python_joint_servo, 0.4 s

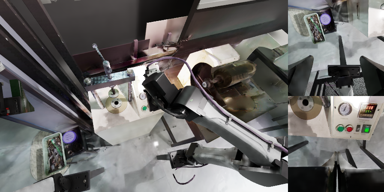R joints 43 78 79 -57 18 27, 260 -121 236, 61 14 -78, 19 -98 -2, 0. L joints 12 86 109 -88 6 11, 270 356 311, 44 -1 -90, -1 -100 1, 87. Camera 52 -1 732, 43 -17 -89, -20 -98 10
right.servo_j([0.749, 1.364, 1.381, -0.987, 0.321, 0.466])
right.gripper.move(0.000)
left.servo_j([0.207, 1.498, 1.906, -1.538, 0.099, 0.187])
left.gripper.move(0.087)

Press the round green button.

right.servo_j([0.701, 1.514, 1.156, -0.737, 0.339, 0.601])
